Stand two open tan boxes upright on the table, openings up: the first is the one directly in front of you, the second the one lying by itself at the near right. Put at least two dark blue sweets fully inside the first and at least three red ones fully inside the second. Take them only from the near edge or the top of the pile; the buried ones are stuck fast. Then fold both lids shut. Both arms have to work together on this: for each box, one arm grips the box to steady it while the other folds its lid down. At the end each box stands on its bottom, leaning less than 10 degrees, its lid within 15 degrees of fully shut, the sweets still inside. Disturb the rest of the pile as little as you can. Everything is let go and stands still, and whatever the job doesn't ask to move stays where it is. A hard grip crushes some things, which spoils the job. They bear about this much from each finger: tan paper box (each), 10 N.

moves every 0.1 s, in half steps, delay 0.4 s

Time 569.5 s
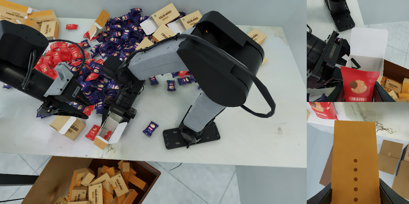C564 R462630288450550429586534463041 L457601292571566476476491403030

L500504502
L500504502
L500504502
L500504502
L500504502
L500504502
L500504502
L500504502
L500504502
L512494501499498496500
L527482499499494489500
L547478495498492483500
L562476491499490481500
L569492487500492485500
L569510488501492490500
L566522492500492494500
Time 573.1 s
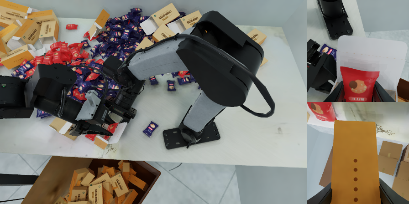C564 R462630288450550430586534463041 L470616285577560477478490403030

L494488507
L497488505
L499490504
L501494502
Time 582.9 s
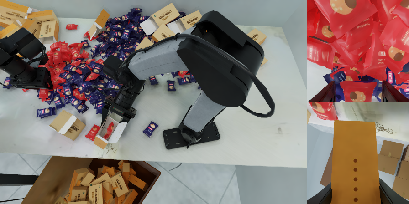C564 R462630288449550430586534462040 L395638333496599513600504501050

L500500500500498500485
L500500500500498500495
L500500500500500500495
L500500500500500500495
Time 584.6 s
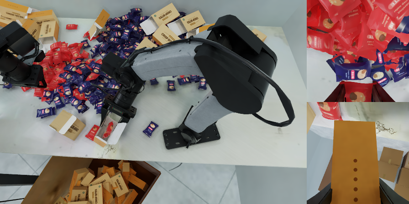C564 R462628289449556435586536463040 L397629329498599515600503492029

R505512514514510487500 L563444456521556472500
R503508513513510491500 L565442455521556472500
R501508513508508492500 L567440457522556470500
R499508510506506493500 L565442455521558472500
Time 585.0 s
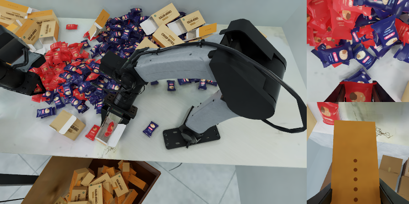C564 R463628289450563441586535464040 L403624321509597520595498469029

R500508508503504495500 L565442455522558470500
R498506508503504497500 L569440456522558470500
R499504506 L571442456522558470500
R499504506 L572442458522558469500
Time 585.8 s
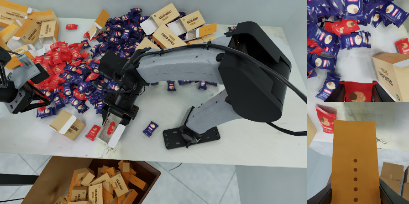C564 R464629290451569446587532462040 L417615308537590523567492426029

L584446461523560467500
L584448461521562466500
L584452461520562468500
L586454462520562468500
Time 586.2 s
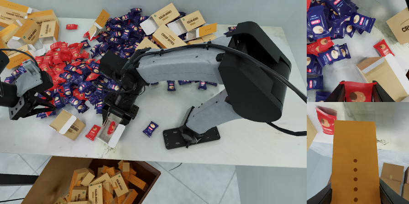C564 R464629290451569447587532462040 L426613303549585518545492411029

L590448461521562466500
L592440463521562464500
L573440471518548468500
L567442472516546469500
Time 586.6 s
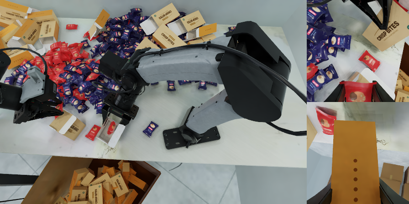C564 R464629291451569447587532462040 L434611298560579509521496402029

L559446470516542471500
L559446471513540472500
L555450471511538474500
L548450473511534474500
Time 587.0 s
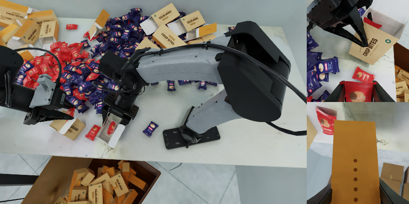C564 R464629291451569447587532462040 L443609295567574500498502400029

L543452476510530476500
L541452475508528477500
L541452477508526477500
L541452477508526477500
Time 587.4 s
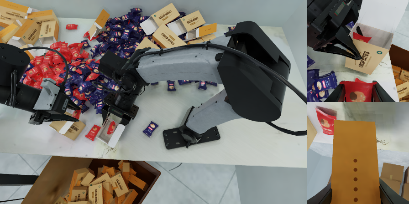C564 R464629291451569447587532462040 L448608292570571493484506401029

L537456476507526479500
L532456479505522479500
L527458482505518481500
L523460483502514482500
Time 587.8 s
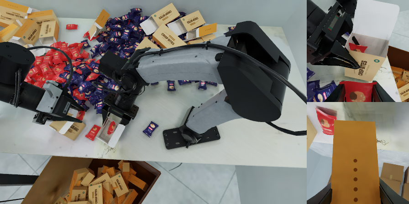C564 R464629291451569447587532462040 L451607291572569489476509403029

L522460485502512482500
L522460485502512484500
L522460485502512484500
L520466486501510486500
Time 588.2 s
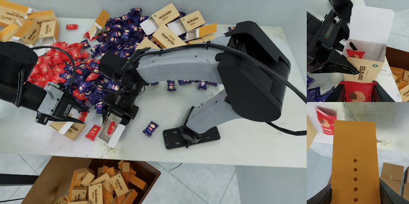C564 R464629291451569447587532462040 L453606290572568486471511405029

L513478491501506490500
L505490495501502494500
L500496498
hold
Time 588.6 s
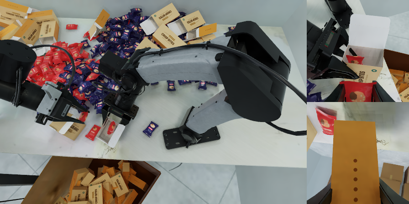C564 R464629291451569447587532462040 L454603289574565484469513406029

L496500499
L494502500
L494502500
L494502500
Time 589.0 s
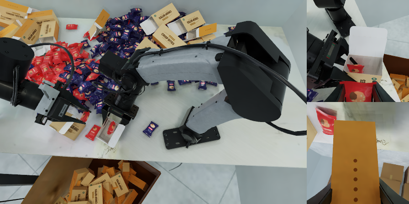C564 R464629291451569447587532462040 L456601288577562483467515407029

L494502500
L496500501
L498498501
L498496501
L498496501
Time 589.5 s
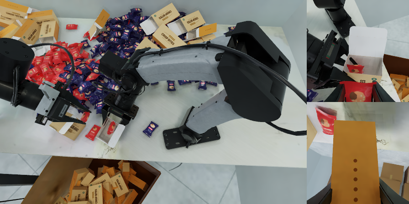C564 R464629290451569446587532462040 L456602288576562483467514407029

L498496501
L500496502
hold
hold
hold
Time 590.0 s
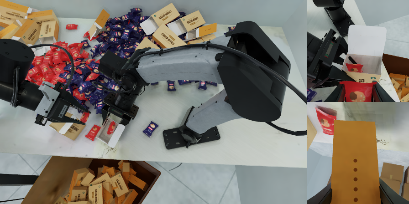C564 R464629290451569446587532462040 L456602288576562483467514407029

L510490492497504497500
L519480482494508492500
L536472472491512487500
L551466461488514483500
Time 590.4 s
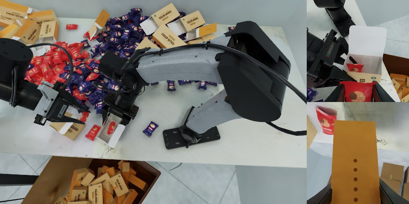C564 R464629290451569446587532462040 L456601288577562483467515407029

L563480462487512484500
L568506468488510491500
L566526475491506496500
L563534479492502498500
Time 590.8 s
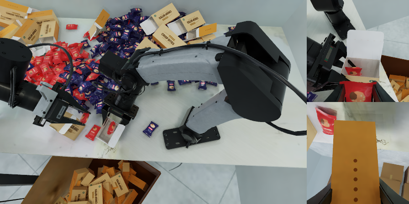C564 R464629290451569446587532462040 L457599286578560481466515407029

L549536487494502499500
L537536501
L521540514
L513544516
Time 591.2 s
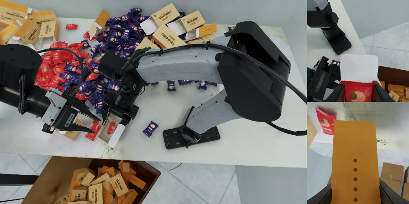C564 R464629290451569446587532462041 L465599281579556476462514409029

L508544510
L503548513
L504544516
L502544515
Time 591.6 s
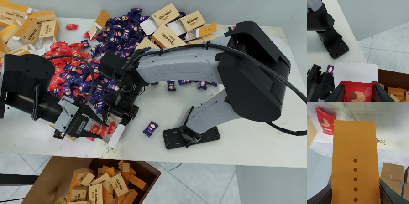C564 R464629290451569446587532462041 L469602279579555474461514409029

L503544513
L504544509
L504544509
L502544509
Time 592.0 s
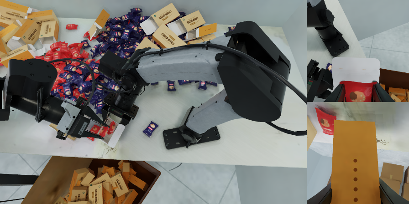C564 R464629290451569446587532462041 L468606280580555475462514409029

L501546511
L502540509
L505536505
L505530503
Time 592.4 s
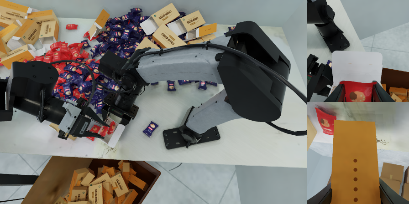C564 R464629290451569446587532462041 L467608281580555476462514408029

L504530501
L504530501
L504530501
L502528500
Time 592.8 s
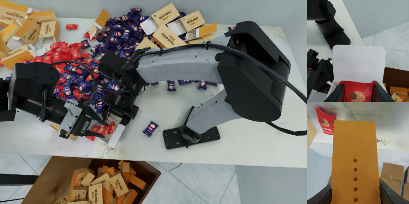C564 R464629290451569446587532462041 L467610282580555476463514408029

L500518500
L500504500
L502496500
L502496500
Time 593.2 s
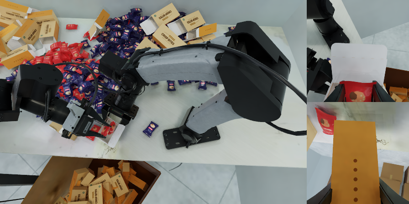C564 R464629290451569446587532462041 L468612282580555475462513408029

hold
hold
L501498502500498498514
L502498500500498498509
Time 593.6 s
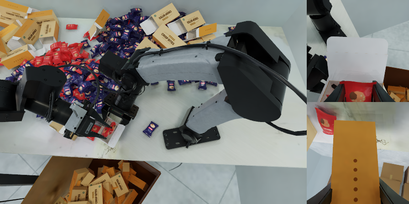C564 R464629290451569446587532462041 L467614282579555474461512409029

L500498502500498500505
hold
hold
hold
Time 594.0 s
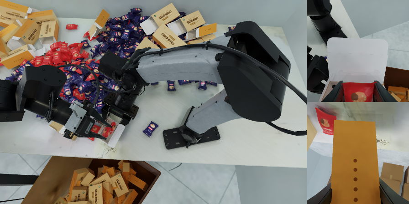C564 R464629290451569446587532462041 L468613282580555474461512409036

hold
L487486501
L478470505501496504500
L469462498505482505500
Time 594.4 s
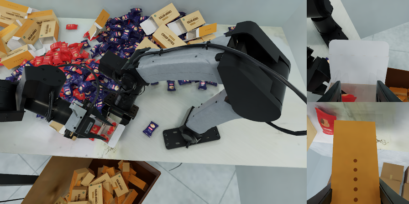C564 R464629290451569446587532462041 L468613282580554474461513409039

L463448493512470503500
L462442488515456500470
L469446484516450500470
R500502498497500495500 L476454490517444498485
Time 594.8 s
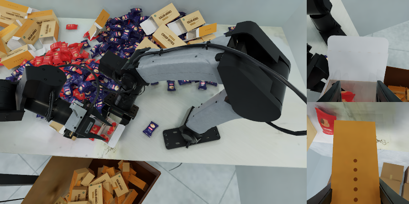C564 R464629290451569446587532462041 L467614282579556474462511408039

R503504497494500492500 L478460499517440498500
R503504495489500487500 L476464504517436496500
R506504493484498483500 L476460506516434494500
R508504492480498481500 L484470504509434490500
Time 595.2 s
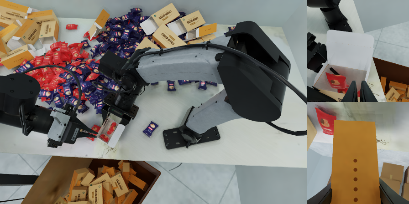C564 R464629290451569446587532462041 L460609278580560491477516404007

R511506490479498478500 L494480500501432488500
R513504489479498478500 L502494499491432485500
R515504489480498481500 L507502496488434483500
R515502489482498483500 L514514493484434482500
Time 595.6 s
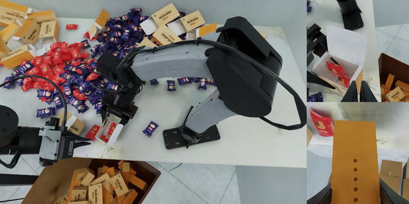C564 R463630290455569443589525461041 L457608274577562515499524403007

R515502489482498483500 L518512492484434482500
R513500491487498486500 L517494498488450481500
R512504493488500489500 L512486501490454481500
R512506493490500491500 L508488502492456483500
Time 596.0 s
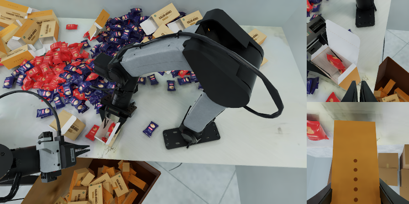C564 R464632290463567436591512460041 L457610269572561533526521406007

R512508493490500491500 L508492500493460486500
R510512494492500492500 L508498494494466490500
R510512494493500494500 L501500494494468492500
R509512496495500495500 L502496499496470491500
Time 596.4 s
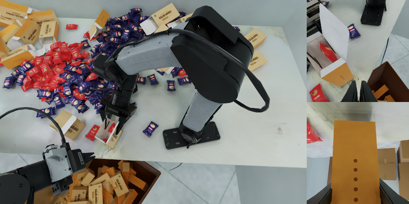C564 R465632289467566433591506460041 L460613266567560544546512412007

R507510496495500495500 L502494500498474493500
R507512496 L500496500500476494500
R507512496 L502496499500476494500
R507510496 L502492499501480494500
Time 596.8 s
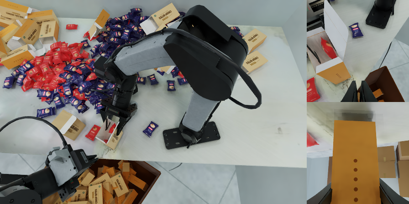C564 R465634289468565431592502460041 L461615265563560550558506419007

R507508496 L500490500503484497500
R509508496 L499488504503488497500
R510508494 L499486506505490497500
R509508496 L499488506505492497500
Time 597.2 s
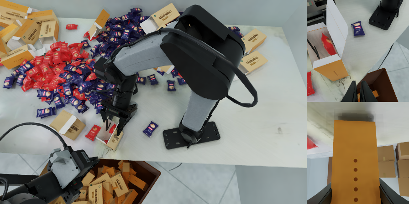C564 R465635289469565431592501460041 L462616263560560553565502424007

R507506496 L499488506506494500500
R504502499 L501488504504494499500
L501492502
hold
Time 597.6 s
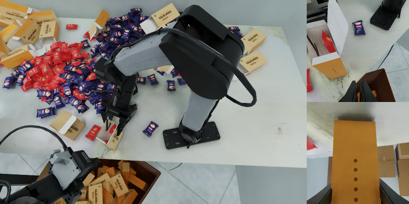C564 R465635288469565430592501460041 L462616263558560554568501426007

hold
hold
hold
hold
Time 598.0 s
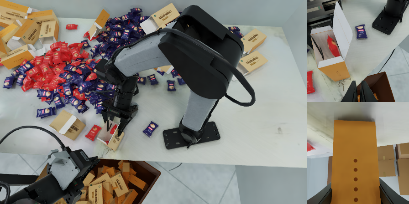C564 R466636288469564430592500460041 L462615264557559557570502428007

L516512502505500495500
L532520504509496490500
L555532510515494483500
L569536513520490478500
L575526531520492476500
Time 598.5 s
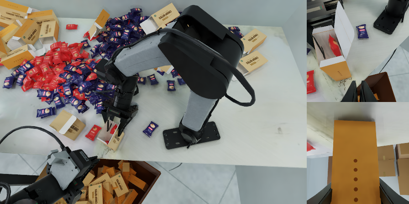C564 R466636288469564430592500460041 L462615264557559558570502429007

L577510548519492474500
L555486543512496476500
L542458556509496482500
L529440563505498487500
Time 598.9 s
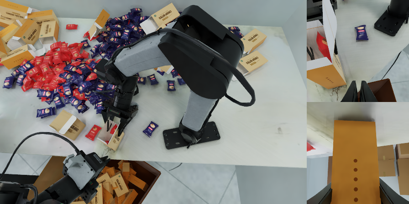C564 R466636288469564430592500460041 L468624265556553563573505432007

L507422553502500490500
L483412541499504496500
L469422525488506505500
L462426521480508514500
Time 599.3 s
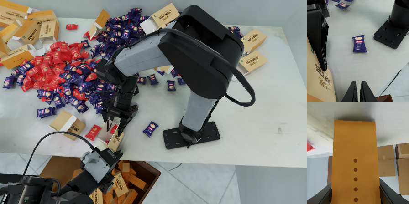C564 R466636288469564430592500460041 L475626271558545568575503434007

L459450525472506520500
L459472525467506523500
L456492520465506524500
L457498516465506524500
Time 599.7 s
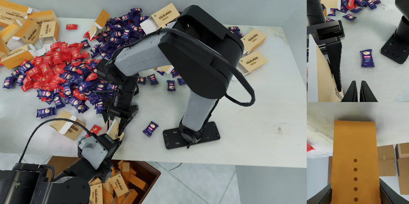C564 R466636288469564430592500460041 L474618277557546568576503435007

L462498511466506522500
L467494508468506519500
L470500505471504515500
L473508501473504516500
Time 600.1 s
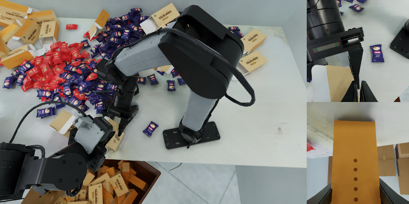C564 R466636288469564430592500460041 L469615283550560562576504435007

L476516498475504516500
L482518499476504513500
L486522499481504510500
L486528497483504510500
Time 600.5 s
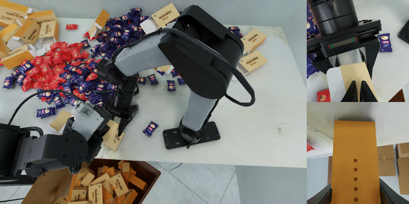C564 R466636288469564430592500460041 L465615286544572554575503434007

L490526498485504509500
L495522497488502507500
L496518499488502505500
L498516500489502503500
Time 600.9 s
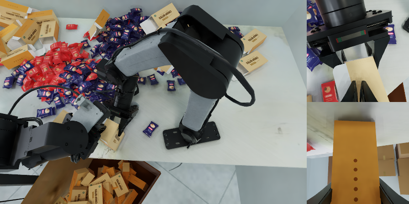C564 R466636288469564430592500460041 L463616286540578548575502434007

L498512500491502502500
L500508500492502500500
L500506500494502500500
L500506500494502499500
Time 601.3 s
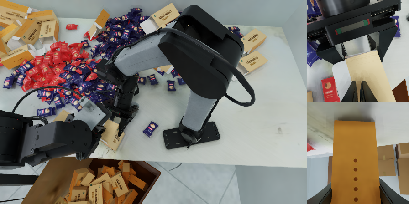C564 R466636288469564430592500460041 L462619286537581545575503433007

L500506500494502499500
L500506500494500500500
L500506500
L500504500
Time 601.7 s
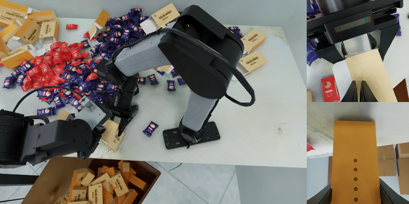C564 R466636288469564430592500460041 L462620286537582544574502433007

L500504498
hold
hold
hold
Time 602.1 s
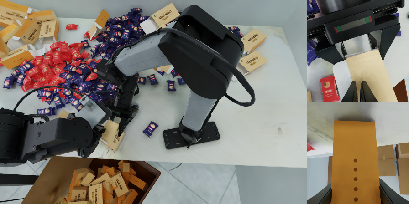C564 R466636288469564430592500460041 L462620286537583542574501433007

hold
hold
hold
hold
